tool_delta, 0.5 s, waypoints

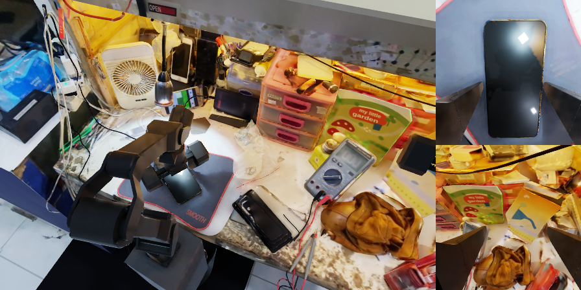R 417 440 274, 37 63 68, 88 -1 -47, 86. L -133 701 401, -10 98 17, 84 -1 54, 86. Camera 720, -2 81 58, 100 2 0

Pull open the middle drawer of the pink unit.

R500500500500500500500 L507511462498505500499
